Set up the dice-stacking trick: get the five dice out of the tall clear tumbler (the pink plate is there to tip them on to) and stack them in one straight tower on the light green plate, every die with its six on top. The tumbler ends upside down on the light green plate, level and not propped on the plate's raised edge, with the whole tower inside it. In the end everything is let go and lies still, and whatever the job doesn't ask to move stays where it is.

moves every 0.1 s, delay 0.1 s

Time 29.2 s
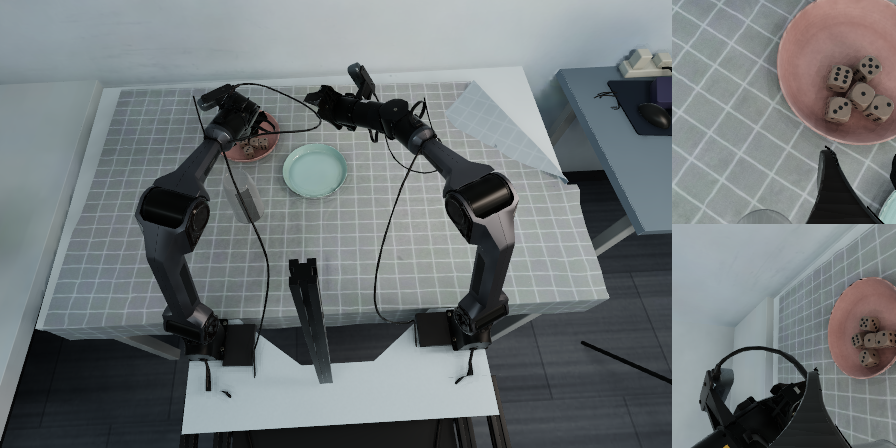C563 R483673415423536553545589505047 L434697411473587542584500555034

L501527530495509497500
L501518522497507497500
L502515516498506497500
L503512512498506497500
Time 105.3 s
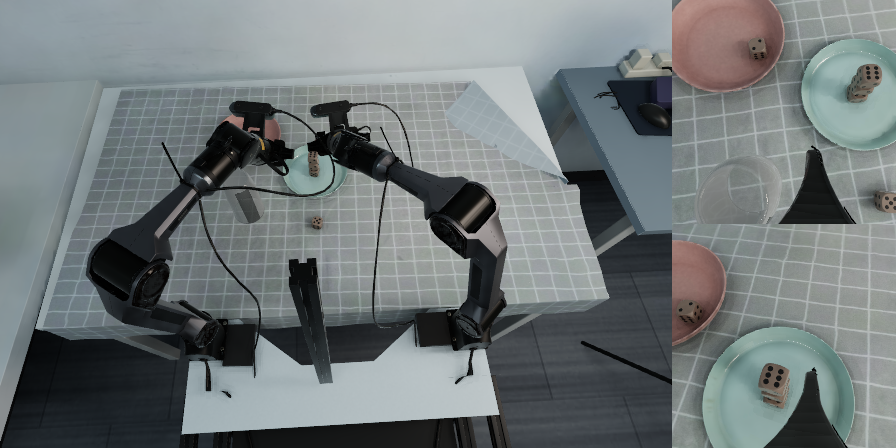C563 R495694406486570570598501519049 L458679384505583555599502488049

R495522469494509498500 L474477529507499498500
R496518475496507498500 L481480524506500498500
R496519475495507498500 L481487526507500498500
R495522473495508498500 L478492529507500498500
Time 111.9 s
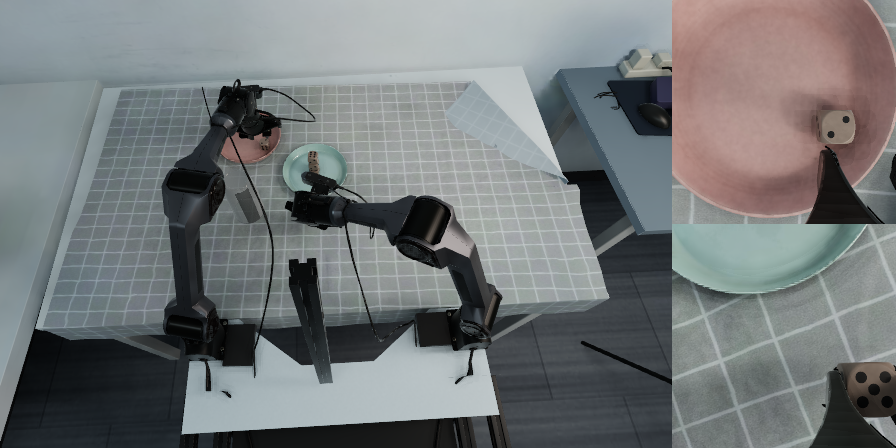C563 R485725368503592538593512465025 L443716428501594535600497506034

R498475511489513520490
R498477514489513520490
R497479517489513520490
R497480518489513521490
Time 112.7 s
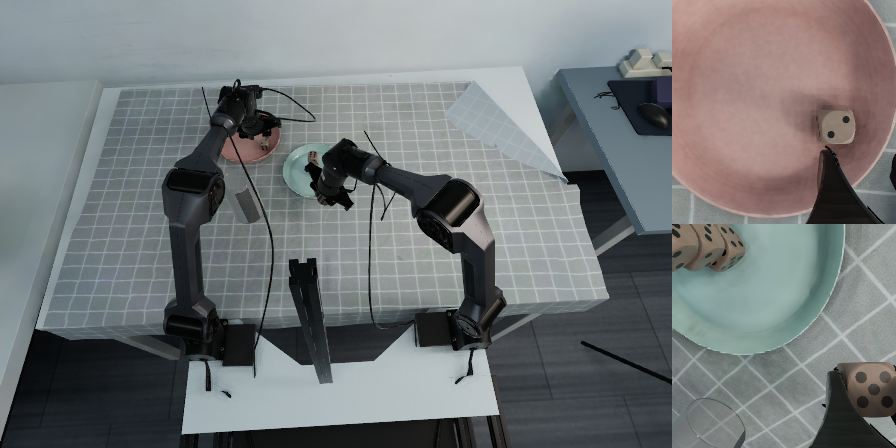C563 R488718378477596515569527432025 L443716428501594535600497506034

R496482521490513521490
R497482521490513521490
R498484520489513520490
R498487520489512520490
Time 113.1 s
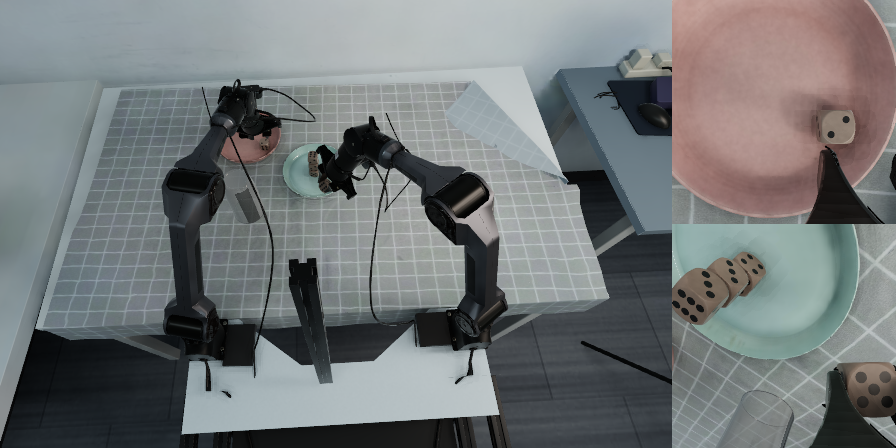C563 R489713385460591509551530419025 L443716428501594535600497506034

R498487520489512519490
R498487519489512520490
R498487519488512520490
R498487520488512520490
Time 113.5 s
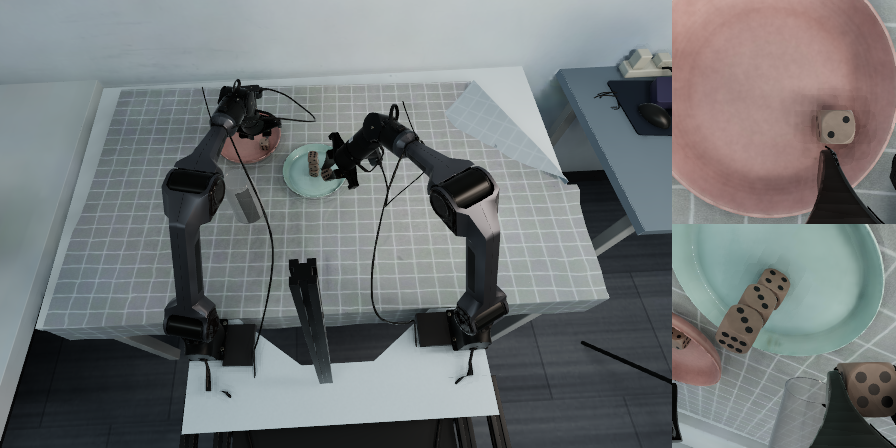C563 R490711392445583506531527409025 L443716428501594535600497506034

R498487521488512520490
R499487521489512520490
R499487521489513520490
R497488514493508515490
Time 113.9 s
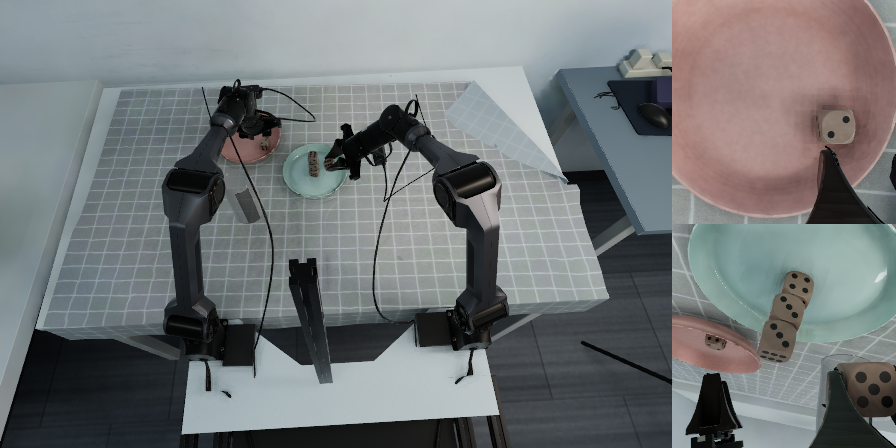C563 R492710398431572505512518402025 L443716428501594535600497506034

R497489513494507514490
R497490512494506513490
R498491513494507513490
R497492510496505510490
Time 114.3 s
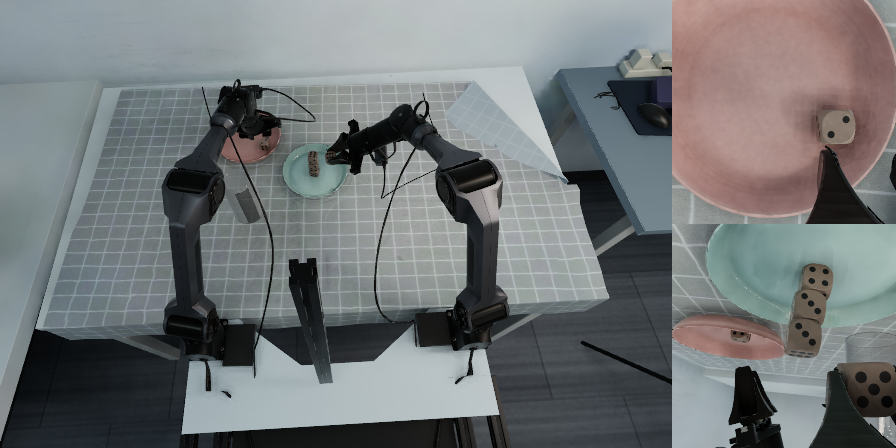C563 R492709403423563507500511401025 L443716428501594535600497506034

R497493508497504509490
R496494507496504509490
R497496508496505510490
R498498508495505510490
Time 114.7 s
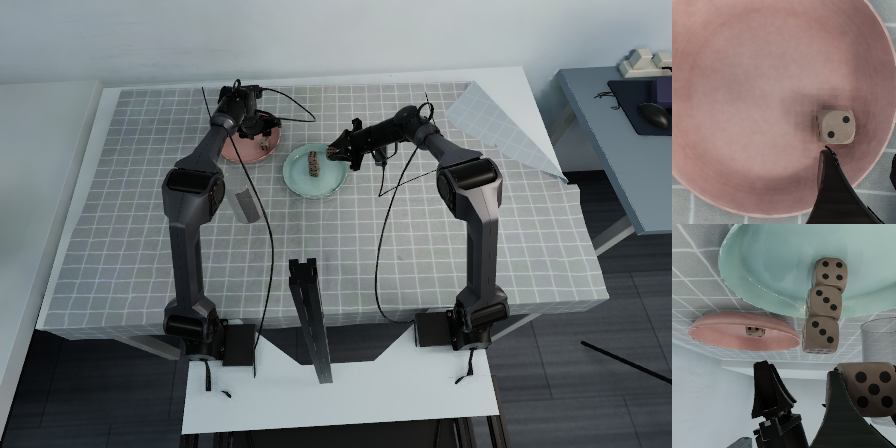C563 R492709406419558509493506400025 L443716428501594535600497506034

R499498507495505510490
R498498504496503507490
R497497502498501505490
R496496500499500504490
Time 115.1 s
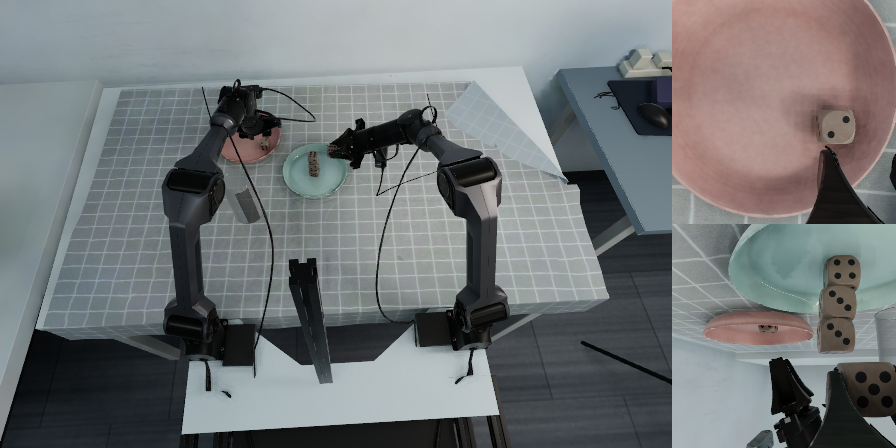C563 R493710408416553511487501401025 L443716428501594535600497506034

R496495499499499503490
R497494499500499503490
R497494499500499503490
R497495500
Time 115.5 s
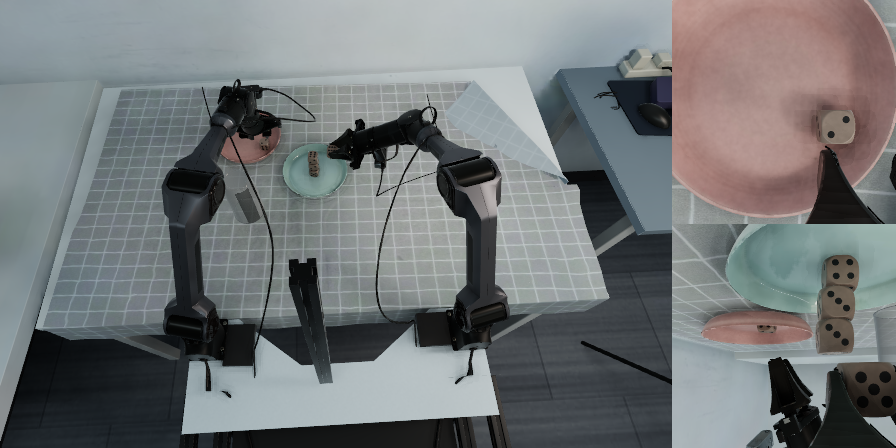C563 R492710408416552511488500401025 L443716428501594535600497506034

R498496500
R499498501
hold
hold
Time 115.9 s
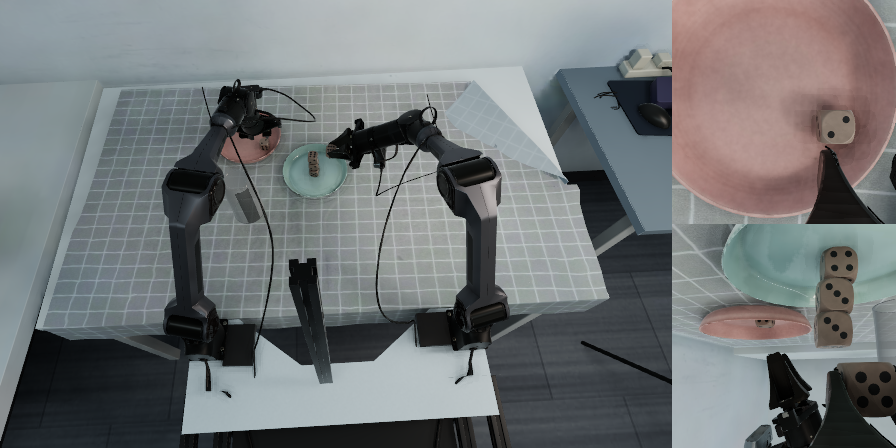C563 R492709408415551510488500401025 L443716428501594535600497506034

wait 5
R485499503 L500513503
R471499507500500502490 L500527507501500500500
R470499507 L500528508
R469503505500500501490 L499529509
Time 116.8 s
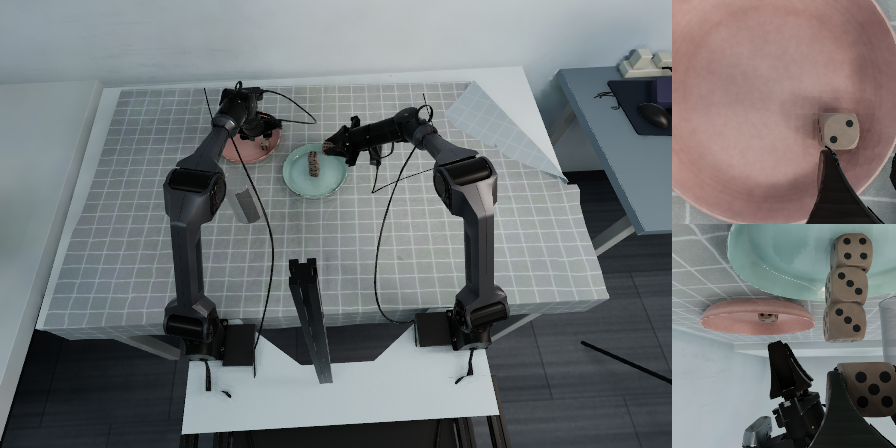C563 R488708410414550510489501401025 L444720429501594535600497506034

R471506506500500501490 L498527510
R481507506 L498523510
R490507504 L498519510
R496506503 L499508508
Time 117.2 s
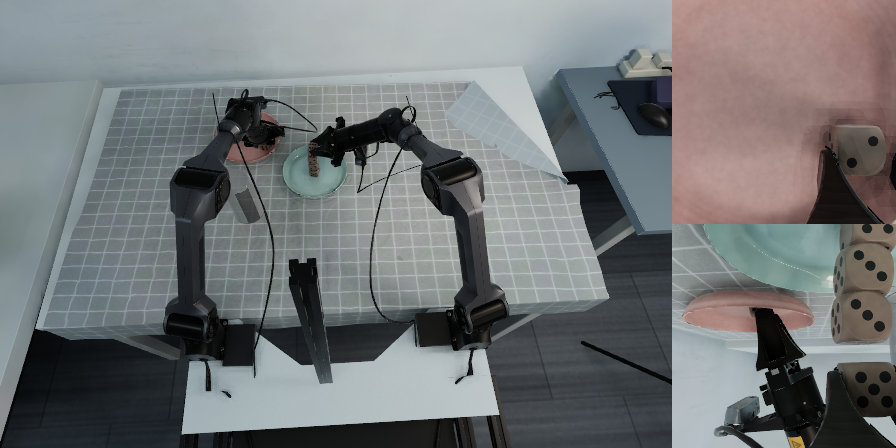C563 R480710410413548508491501400025 L444730430501594534600497506034

R498505503 L499501507503500500500
R498504502 L499497506503500500500
R498503502 L499497505503500500500
R498503501 L499497505
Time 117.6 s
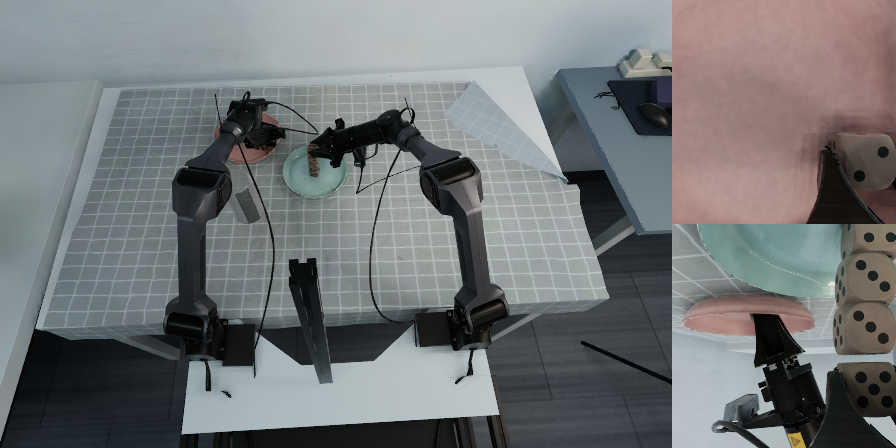C563 R479711411413548509490500400025 L444731431501594534600497506034

R498503501 L499498505
R498503501 L499498503502500499465
R498503501 L499499502501500499465
R498503501 L499499501501500500474
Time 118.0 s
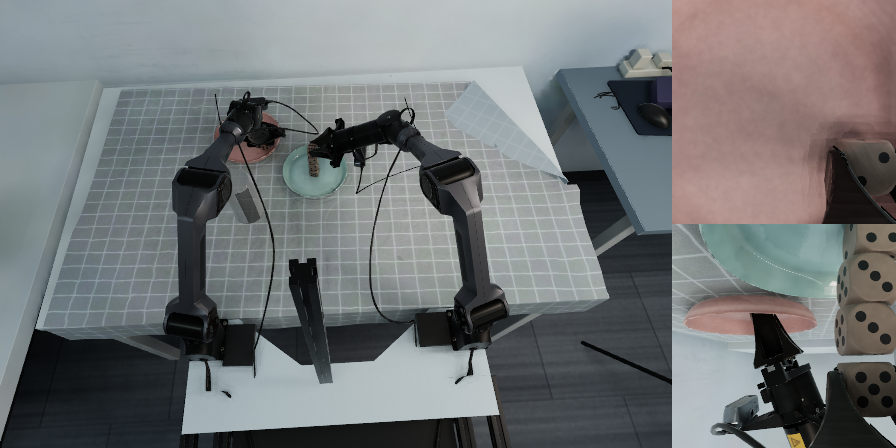C563 R479711411413548509490500401025 L444731432501593536600497505026

R499502500 L499500499500500500475
L499500499500500500475
R499501499500500500508 L500489498499499500490
L500477498500498500490
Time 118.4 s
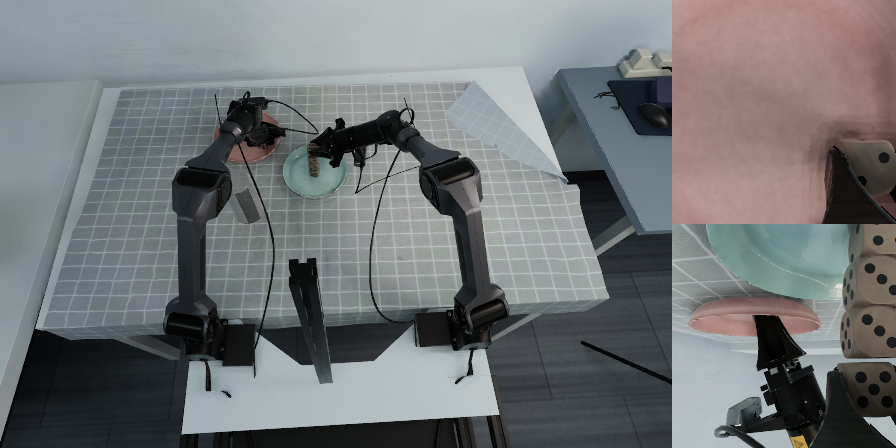C563 R479712412413548510489501401025 L444731433501593536600497505026

R500501499500500500525 L499475498500491500490
R501501499500500500524 L498475499500484500490
R509495498499500500514 L495481500500479501490
R518488497 L494487500499478501490
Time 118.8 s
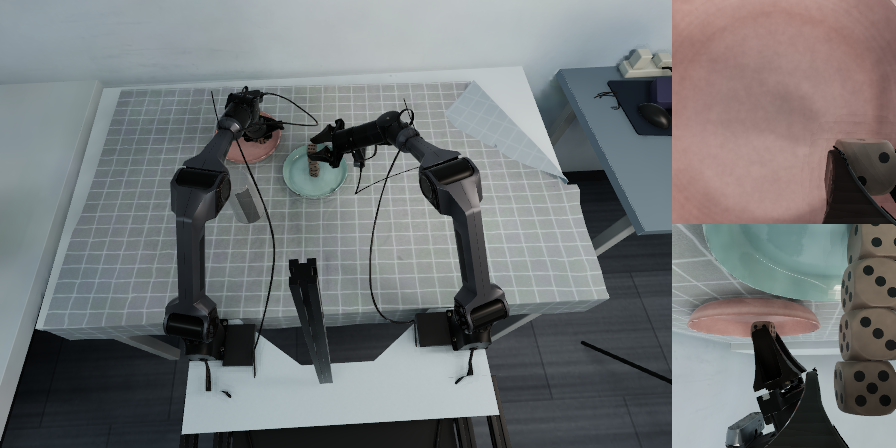C563 R479712411413548510489501401048 L442724433497593537599497516026

R527481496 L494494500499479502490
R532477496 L493500500498482502490
R531479496 L494502499498485502490
R521486496 L497502498498490501490
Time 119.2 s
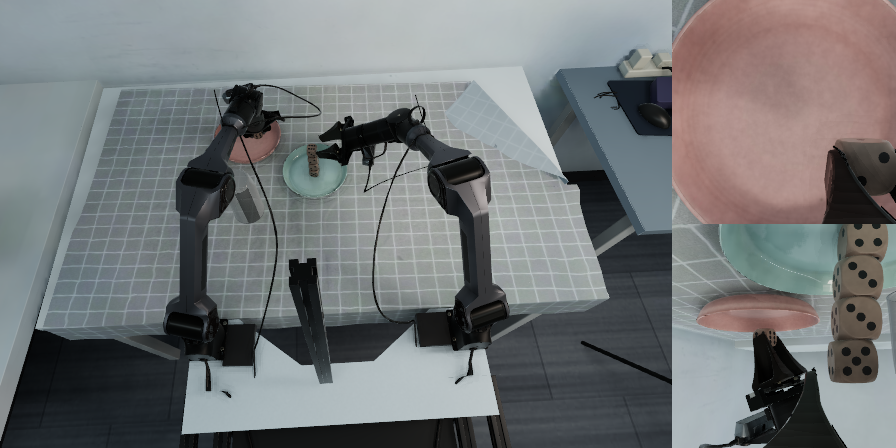C563 R486708411413548511487499401049 L439721435487592536593498538026

R518489496501497499500 L499502498499492501490
R516491496501497499500 L499502498499493501490
R517491496 L500502498499493501490
R516491497 L500502498498494501490
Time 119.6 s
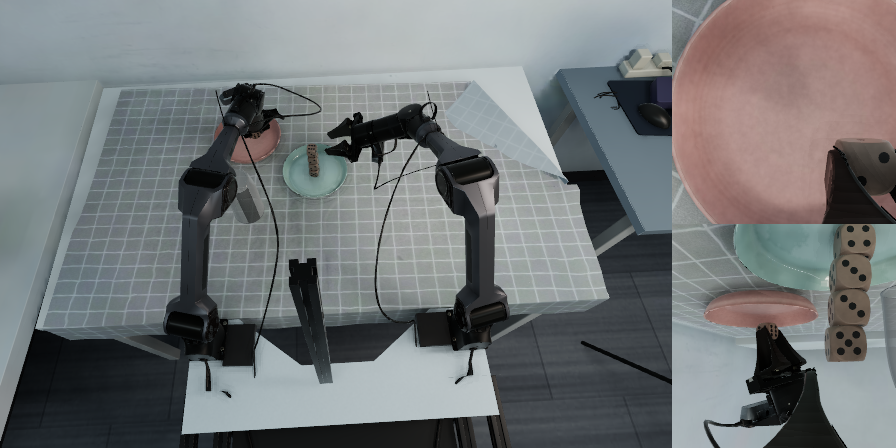C563 R491705411413548510488499401049 L438721435484592535589498546026

R514492497 L500502498498495501490
R512492497 L500502497498496501490
R512493497 L500502497499496501490
R512493497 L500502498499495501490
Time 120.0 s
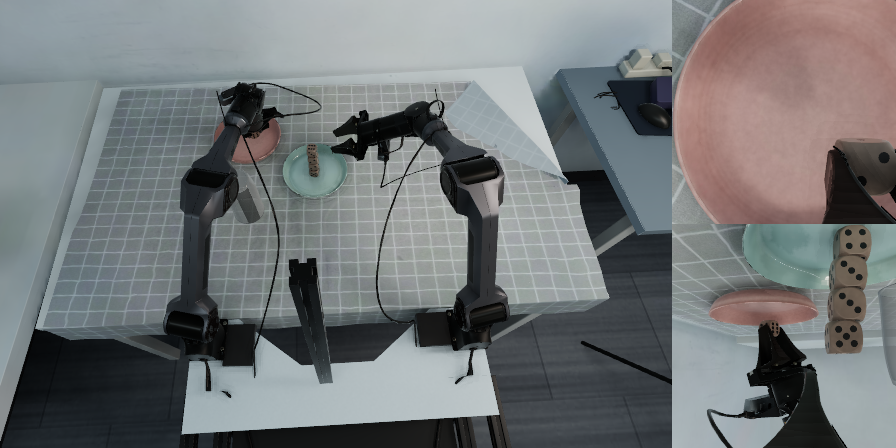C563 R495704411413548510488499401049 L437722435482592534586498551026

R511493496 L500502498499496502490
R508494496 L501502497498497502490
R505495497 L502502496
R504496497 L503502497
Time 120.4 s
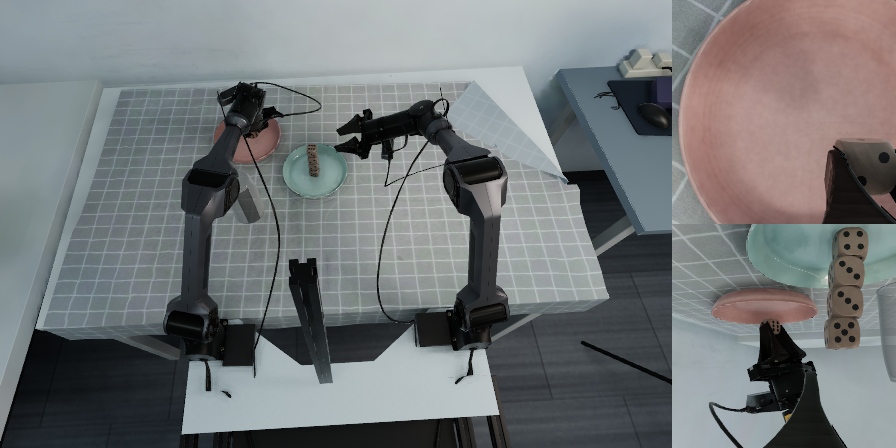C563 R497703411413548510488499401049 L436722436480592534584499554026

R504497497 L503502497
R503497498 L503502497
R502497499 L503501497
L502500498
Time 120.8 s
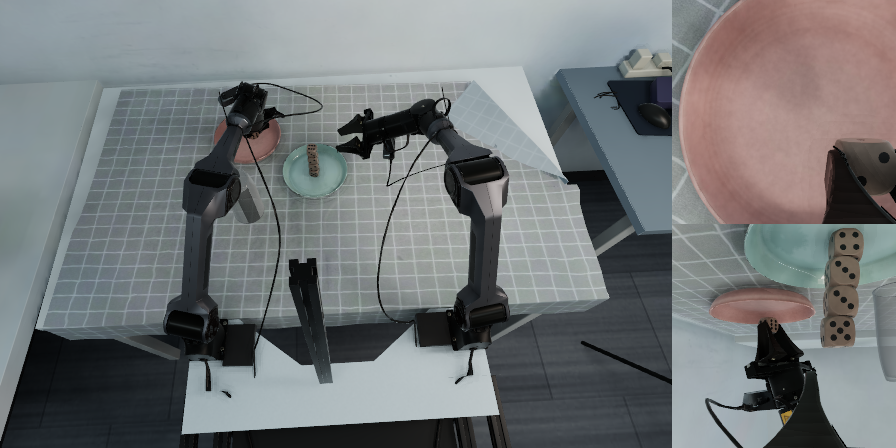C563 R498702410413548509489500401049 L437722435479592532584500554026

hold
hold
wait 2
L500513501502500500490
L500526502503500500490
